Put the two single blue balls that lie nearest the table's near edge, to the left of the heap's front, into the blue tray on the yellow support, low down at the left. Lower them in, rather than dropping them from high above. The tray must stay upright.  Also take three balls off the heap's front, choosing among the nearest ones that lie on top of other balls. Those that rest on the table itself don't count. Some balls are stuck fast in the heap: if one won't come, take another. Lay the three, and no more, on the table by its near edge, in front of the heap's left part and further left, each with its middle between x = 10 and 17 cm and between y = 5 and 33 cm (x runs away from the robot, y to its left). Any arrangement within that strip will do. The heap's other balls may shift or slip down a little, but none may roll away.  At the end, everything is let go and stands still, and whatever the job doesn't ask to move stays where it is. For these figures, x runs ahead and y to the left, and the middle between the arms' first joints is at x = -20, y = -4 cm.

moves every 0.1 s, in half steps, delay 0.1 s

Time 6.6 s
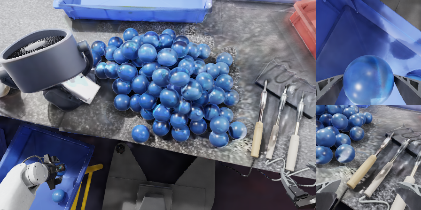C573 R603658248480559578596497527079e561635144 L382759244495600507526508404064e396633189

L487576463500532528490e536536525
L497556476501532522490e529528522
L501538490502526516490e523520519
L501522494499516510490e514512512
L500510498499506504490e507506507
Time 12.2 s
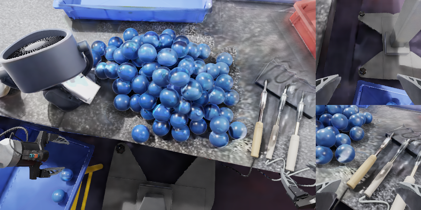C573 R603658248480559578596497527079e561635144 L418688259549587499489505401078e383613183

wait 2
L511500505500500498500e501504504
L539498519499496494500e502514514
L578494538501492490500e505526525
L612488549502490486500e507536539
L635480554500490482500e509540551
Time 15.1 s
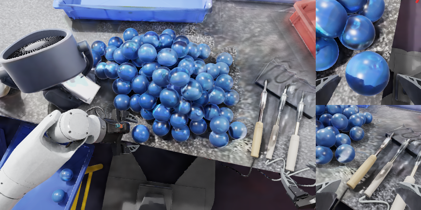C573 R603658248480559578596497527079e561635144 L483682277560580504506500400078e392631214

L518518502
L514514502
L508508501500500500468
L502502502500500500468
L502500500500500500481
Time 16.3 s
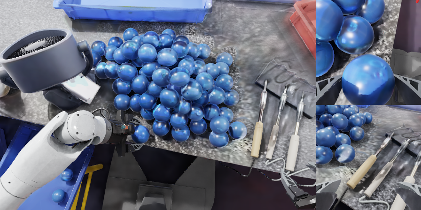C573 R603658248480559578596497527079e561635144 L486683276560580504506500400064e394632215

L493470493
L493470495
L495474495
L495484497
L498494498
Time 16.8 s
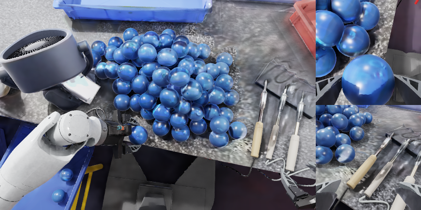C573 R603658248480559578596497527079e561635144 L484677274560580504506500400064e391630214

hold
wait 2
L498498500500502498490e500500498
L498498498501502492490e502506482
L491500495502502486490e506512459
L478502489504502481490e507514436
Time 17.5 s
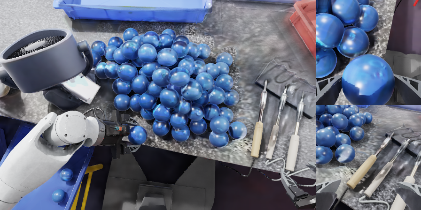C573 R603658248480559578596497527079e561635144 L484676274563577504504501400064e391630211

L458508488505500481490e509510418
L437518480508498483490e511504406
L413526471509496489490e512494395
L393534458508496497490e512482393
L382536447506496503490e512470397
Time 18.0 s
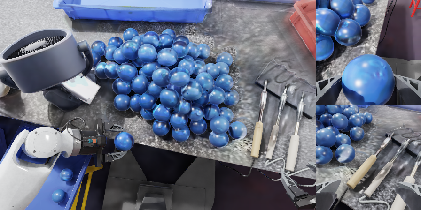C573 R603658248480559578596497527079e561635144 L470679269574567508503509400063e394631190

L378536438505496507490e511462406
L389530438503498510490e510460422
L410522446501498510490e508466442
L443514465499498508490e505478465
L476506483e502490486
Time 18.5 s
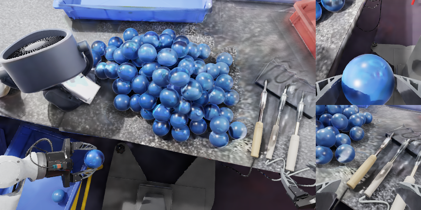C573 R603658248480559578596497527079e561635144 L445686255570571512504513401063e396623170

L494502497
hold
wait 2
L494508503500498502490e502502500
L480530513501492506490e505508503
L459560524499484510490e509518509
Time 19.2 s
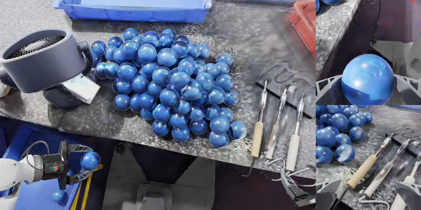C573 R603658248480559578596497527079e561635144 L442688255567573513505513401063e397623169

L442588530496478517490e512526515
L428612532495474523490e517532520
L417632527496474527490e519538524
L411646516494474531490e524540529
L409654502493478535490e525542533
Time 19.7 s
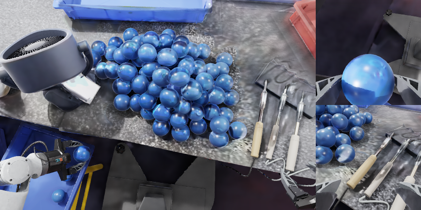C573 R603658248480559578596497527079e561635144 L425712262550584523521514403063e400629173

L414654490491484538490e527542539
L420650479491490540490e528542543
L430638475491498540490e531540546
L439624470491506540490e531538548
L450606475493512537490e529532549
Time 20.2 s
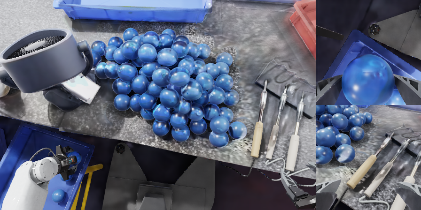C573 R603658248480559578596497527079e561635144 L399753258509597521525518405063e408640183

L463588477492516533490e527528547
L472570484494520529490e524524543
L481554491497522525490e522520539
L487540494497520521490e518514532
L492528497498514514490e513510524
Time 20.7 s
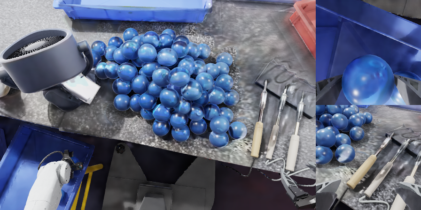C573 R603658248480559578596497527079e561635144 L390772254484597518502519402063e414646194

L496516503499508508490e508506515
L500506500e505502505
hold
hold
hold
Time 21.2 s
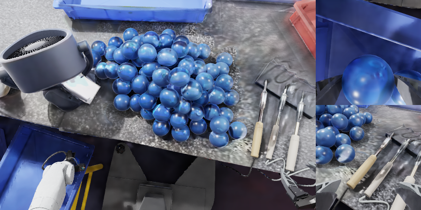C573 R603658248480559578596497527079e561635144 L389775254479596518496518402063e416648197

hold
L500512500
L500524500
L500528498
L500526498
L500522498
L502518500
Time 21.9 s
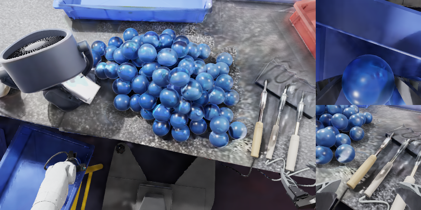C573 R603658248480559578596497527079e561635144 L389780254479596518496518402063e418649203

L500508500500500498516
L500502500500500498516
L498500500500500500512
hold
hold
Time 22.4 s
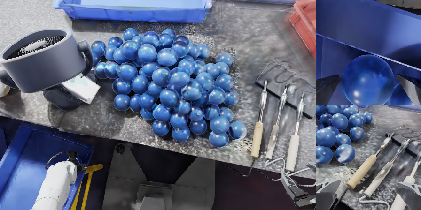C573 R603658248480559578596497527079e561635144 L389782254480596518496518402078e419650206

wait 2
L502488498
L503476495
L505472493
L505472493
L505472493
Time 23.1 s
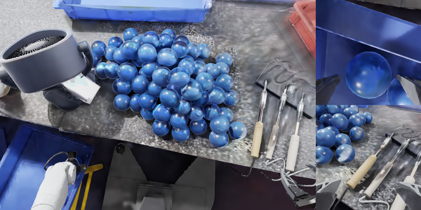C573 R603658248480559578596497527079e561635144 L390778253480596518496518402078e417649199

L505472493
L503482495
L502494498
hold
hold
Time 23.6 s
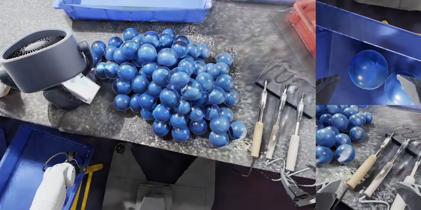C573 R603658248480559578596497527079e561635144 L391773252480596518496518402078e415647193

hold
L498494498e497498494
L496480501e494494483
L492460503500498498500e489488467
L488442504e484482456
L484428504e481476450
L484420504e481474448
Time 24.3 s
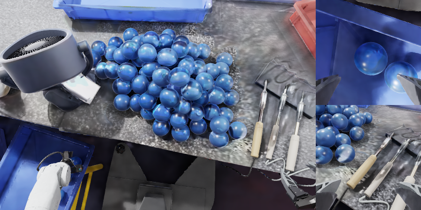C573 R603658248480559578596497527079e561635144 L389764252481597517497517402078e413644187

L483420506e484474454
L485432506502502502500e487476463
L490456503e491484475
L498482498e496492488
L500496498
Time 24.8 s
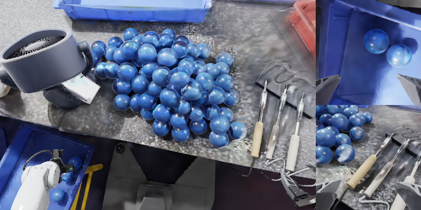C573 R603658248480559578596497527079e561635144 L386749253480596518497518402078e409639178

hold
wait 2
R493502507500498500500e503502504
R474510528498492500500e512506511
R449516553496484501500e521512523
R423518573496476499500e531516534
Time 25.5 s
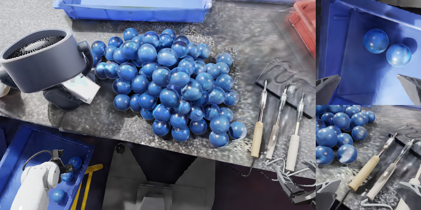C573 R599660251477560576595498530079e562635146 L386749253480596518496518402078e409639178

R404518582497472496500e536516542
R392518581495468495500e538516545
R387518572495468493500e541514551
R390514563496468488500e539510549
R398514548496470486500e536508545
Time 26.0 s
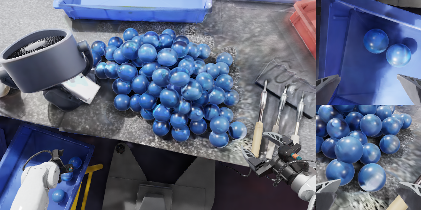C573 R575666269463566565585495553079e571639156 L386749253480596518496518402078e409639178

R414510536496474488500e532504540
R435508523497482490500e522502531
R461504513499490494500e513500518
R482500504502494498500e505500507
hold
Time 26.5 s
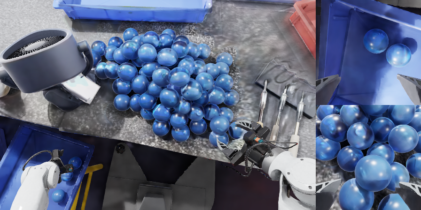C573 R559668276458571557575491566079e577640164 L386749253480596518496518402078e409639178

hold
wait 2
R497506510
R497512521
R497516525
R499512520
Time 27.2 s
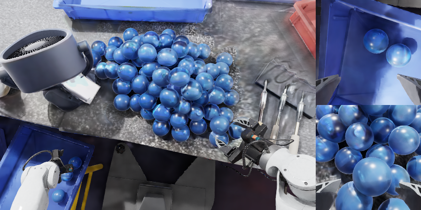C573 R558670279458571557574490567079e577641166 L386749253480596518496518402078e409639178

R494514517
R490518517
R486522518
R486522518
R488518516
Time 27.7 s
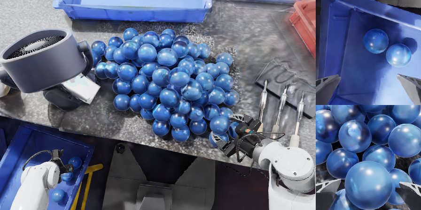C573 R556674283458571557574490567079e577642169 L386749253480596518496518402078e409639178

R493510509500500500467
R498502502500500500467
R500500500500500502480
R500500502500500502483
R500500502500500500483
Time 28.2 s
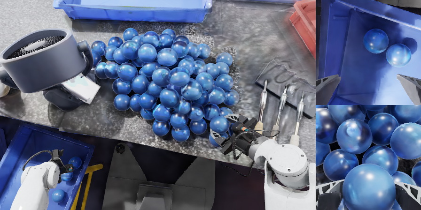C573 R555676284458571557574490567063e576643171 L386749253480596518496518402078e409639178

R500500502500502500483
R500490498
R501478494
R501470490
R499478492
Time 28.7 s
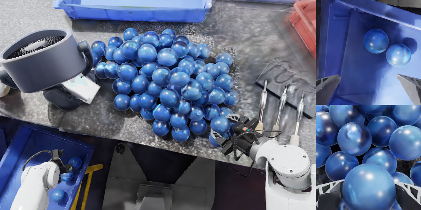C573 R555674284459571557574490566063e576643170 L386749253480596518496518402078e409639178

R497480492
R495476491
R493472491
R492470489
R492470489
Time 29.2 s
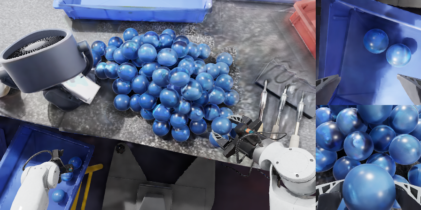C573 R554668282459571557575490566063e578642169 L386749253480596518496518402078e409639178

R495482493
R495482493
R493476491
R493470491
R492472489
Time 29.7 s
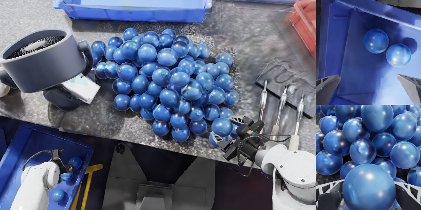C573 R552662280459571557575490566063e579641169 L386749253480596518496518402078e409639178

R492472489
R495482493
R498492498
hold
hold
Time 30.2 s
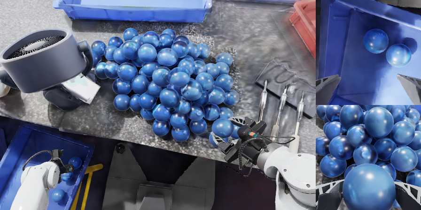C573 R551658278459571558574490566063e580640169 L386749253480596518496518402078e409639178

hold
R494498501500498502490e503500504
R481494511503496506490e499504510
R465492523506496511490e496508519
R446488536508496517490e491514525
R429482544511494521490e486518534
R410474551514492526490e484520543
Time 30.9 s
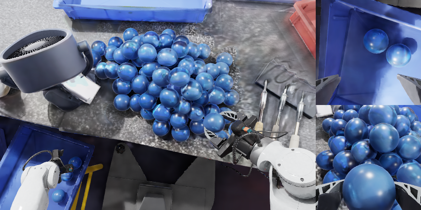C573 R542656283450563559573494568063e579642173 L386749253480596518496518402078e409639178

R394466555512490531490e481520551
R383460556513490533490e478520562
R371448558513490537490e477518566
R360444551509490537490e474516572
R353442546505490536490e473512580
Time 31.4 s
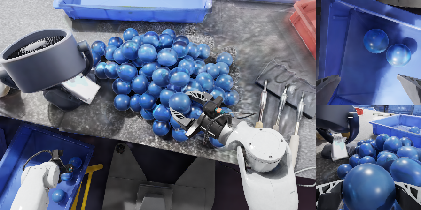C573 R513645298430538561568508573063e573647187 L386749253480596518496518402078e409639178

R343440535501488536490e471506585
R340444526496486533490e469500587
R338454514494486527490e468494589
R341466502489488520490e468488589
R343484487484486512490e468480589
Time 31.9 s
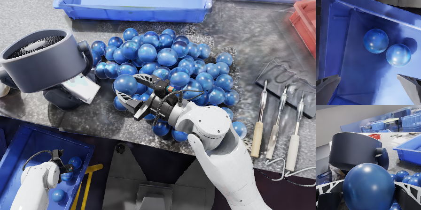C573 R474632305417517553556530577063e566647208 L386749253480596518496518402078e409639178

R349500476480486505490e468474589
R361524471479490497490e467468585
R376544462480492487490e468462579
R397566457481492478490e470458575
R420578458482496472490e471456569
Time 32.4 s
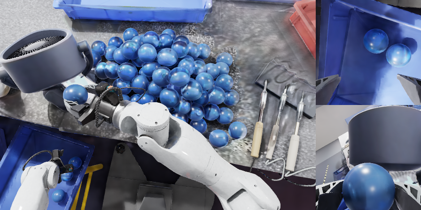C573 R439638298414528542551545574063e558640229 L386749253480596518496518402078e409639178

R445594463485500466490e472454562
R467596468489500463490e473454556
R491596477491502463490e476454548
R509590489495506464490e479458541
R522582495497506464490e481462535
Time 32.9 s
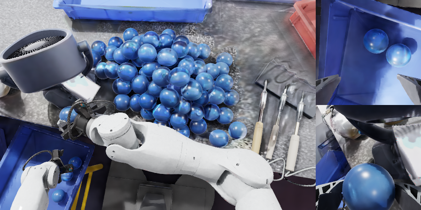C573 R430663290428559537565537566063e552629243 L386749253480596518496518402078e409639178

R526568498500506468490e482466529
R527550504500506474490e487472522
R523536505502504482490e490480515
R515520506503502490490e495488509
R506508503e499494504
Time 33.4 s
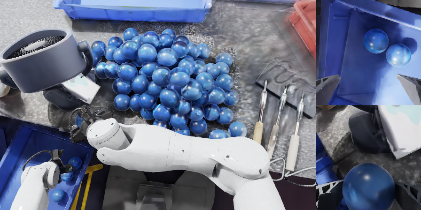C573 R436678289446574540575522563063e548622249 L386749253480596518496518402078e409639178

hold
hold
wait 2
R492510503
R487520506
R482524504
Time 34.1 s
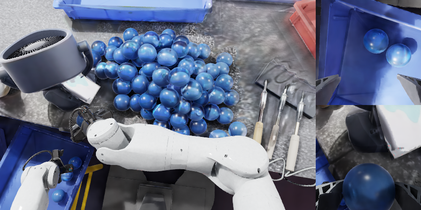C573 R436679290447574540575520562063e547622249 L386749253480596518496518402079e409639178

R490516501
R496516499
R498522500
R500516498498500500514
R500506498498500500511
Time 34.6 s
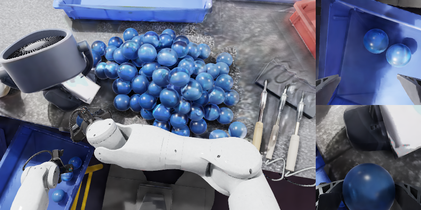C573 R434684291447574540575520562064e545623248 L386749253480596518496518402079e409639178

R500500498500500500508
hold
hold
hold
R503490495
R509480493
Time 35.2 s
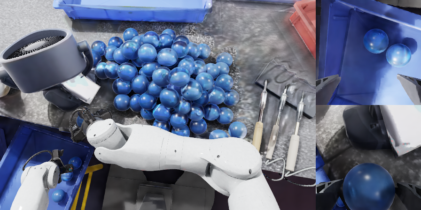C573 R434684291447574540576520562074e545623248 L386749253480596518496518402079e409639178

R513474494
R516474496
R512476496
R512476496
R514474496
